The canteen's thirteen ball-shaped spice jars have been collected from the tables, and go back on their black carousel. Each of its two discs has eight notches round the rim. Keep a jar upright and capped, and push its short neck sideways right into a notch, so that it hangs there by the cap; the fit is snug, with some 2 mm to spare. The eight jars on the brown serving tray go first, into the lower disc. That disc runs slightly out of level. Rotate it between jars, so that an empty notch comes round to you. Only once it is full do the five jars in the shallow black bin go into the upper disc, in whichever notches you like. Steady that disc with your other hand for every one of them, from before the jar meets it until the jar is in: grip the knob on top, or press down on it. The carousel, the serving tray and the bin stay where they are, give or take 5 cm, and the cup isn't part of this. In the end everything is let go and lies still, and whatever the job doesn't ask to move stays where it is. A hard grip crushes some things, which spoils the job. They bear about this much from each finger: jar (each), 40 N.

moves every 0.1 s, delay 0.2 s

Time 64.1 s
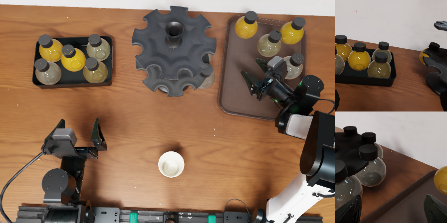C571 R561697352438515577578497563060 L439682304502508600599483500093

R548506499494520500500
R547504499495519500500
R548503500496520500500
R549501501496520500500
R547501501496519500500
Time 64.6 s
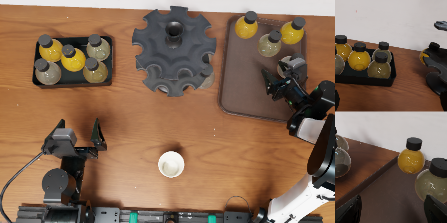C571 R580699353459519589591499542060 L439682304502508600599483500093

R536499501497514499500
R531499501498513499500
R528499501498511500500
R528500500498511500500
R527501500497511500500
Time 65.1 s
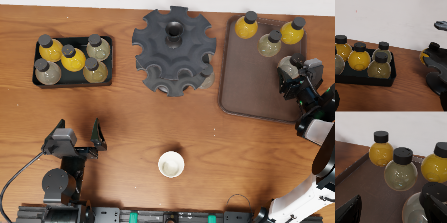C571 R593699354475522594597499526060 L439682304502508600599483500093

R523504498497509501500
R520504498497508501500
R518504498497508501500
R517505498497507501500
R517506498497507501500
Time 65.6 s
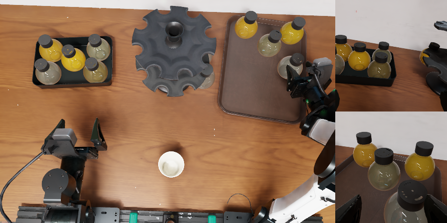C571 R600698354483522596598499518060 L439682304502508600599483500093

R517506498497507501500
R514508497496506501500
R511509497496505501500
R509508497497504501500
R509507497497504501500
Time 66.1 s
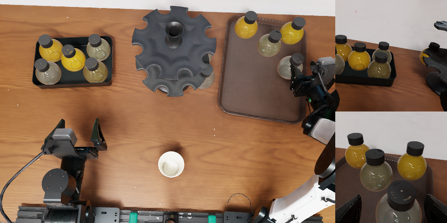C571 R603697355487522597599499514060 L439682304502508600599483500093

R509508497497503501500
R508507497497503501500
R507506497498503501500
R503505498
R501504498
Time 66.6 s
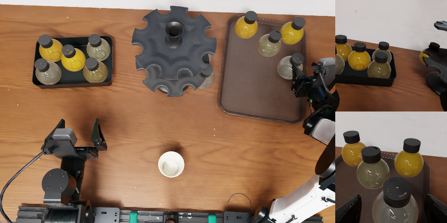C571 R604698354489524597599499512060 L439682304502508600599483500093

R500503498
R500503498
R499502498
R499503499
R499502499
R499502499
R499502499
R499501499
R499501499
R499502499
R499502499
R499502499
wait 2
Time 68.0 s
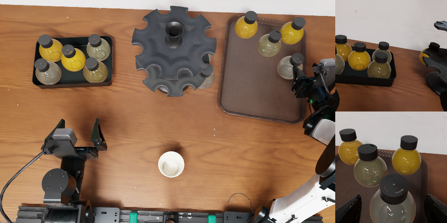C571 R605699354490525596600500510060 L439682304502508600599483500093

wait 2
R499502506
R499505513
R499507520
R500501525
R498495527503499498500
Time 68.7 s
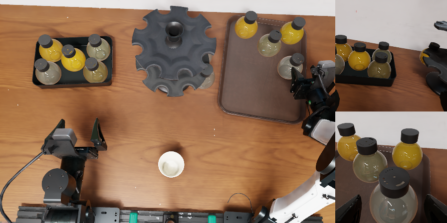C571 R605703354491527596600502509060 L439682304502508600599483500093

R497492523503499497500
R498492520503499498500
R497493518503499498500
R497494518503499498500
R496494518503499498500
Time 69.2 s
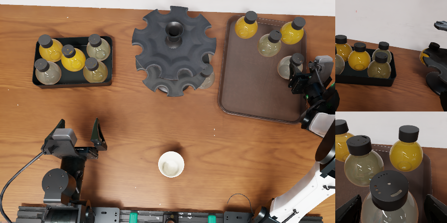C571 R606706360491527596600502509060 L439682304502508600599483500093

R496493518503499498500
R496492518503499498500
R497490515503499498500
R497489513503499499500
R497489511503499499500
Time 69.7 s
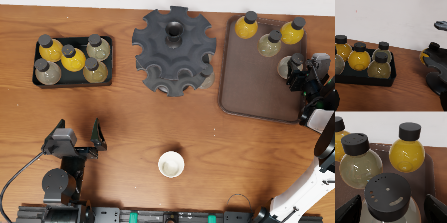C571 R606708363491528596600501509060 L439682304502508600599483500093

R497490510503499499500
R496490510503499499500
R496490510503499498500
R497491508
R498494504
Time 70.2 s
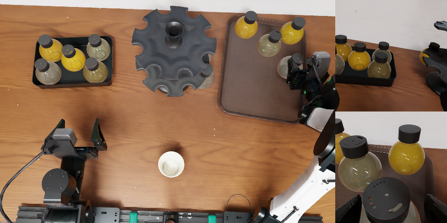C571 R606707365491527596600501509060 L439682304502508600599483500093

R500497502
R500498501
R500498501
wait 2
R500499500500500500495
R500499500500500500495
R500499500500500500490
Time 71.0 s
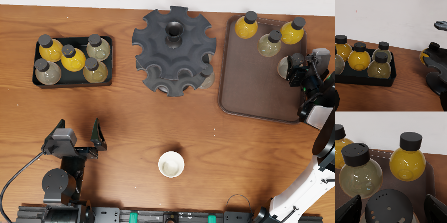C571 R605706366491525596600500509059 L439682304502508600599483500093

R500499500500500500490
R500499500500500500490
R500499500500500500490
R500499500500500500490
R500499500500500500490
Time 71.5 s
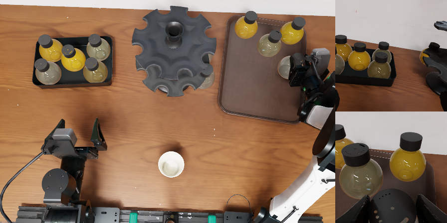C571 R605706366491525596600500510043 L439682304502508600599483500093

R500499500500500500495
R500500500500500500495
R500491499500499500495
R500482499500498500505
R489469493501494500500
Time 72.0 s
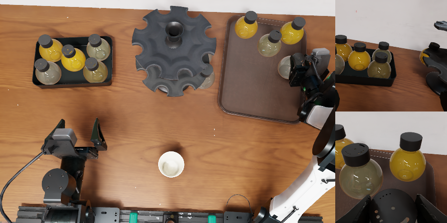C571 R605706366491525596600500510041 L439682304502508600599483500093

R479457487503492499500
R467460481505490499500
R457477476504489499500
R451498473501489500500
R465504479500492500500
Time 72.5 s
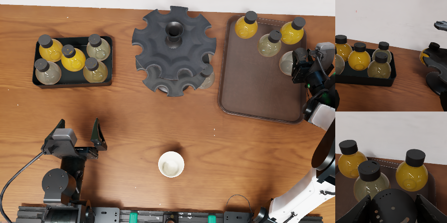C571 R601695364487524596599500514041 L439682304502508600599483500093

R468501479501493500500
R466497477502493500500
R458499474502492500500
R469499480501494500500
R470501480501494500500
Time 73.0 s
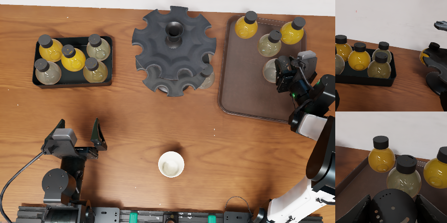C571 R586697357478523595597500523041 L439682304502508600599483500093

R468501477501495500500
R461502473501494501500
R472501480500496501500
R475502480500497501500
R472502478500497501500
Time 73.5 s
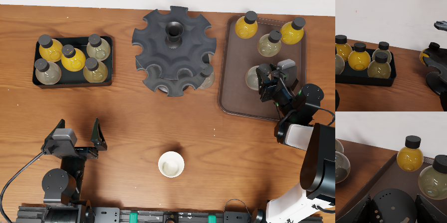C571 R571698351469522592595499532041 L439682304502508600599483500093

R464503474500495501500
R475502480500497502500
R476502480500498502500
R473503478500498502500
R465504474499496502500
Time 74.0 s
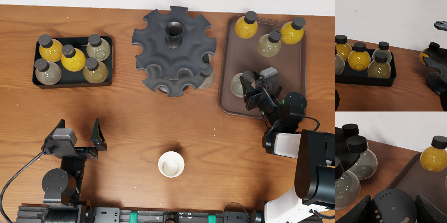C571 R559699345462521590592499539041 L439682304502508600599483500093

R477503480
R478503481500499501500
R475503479500498501500
R467506474499497501500
R479505480
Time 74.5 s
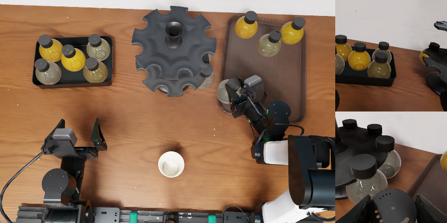C571 R546700339457520588590498544041 L439682304502508600599483500093

R479503483499499502500
R476503484500499502500
R469506481499497502500
R479510484497499501500
R485514490495500500500
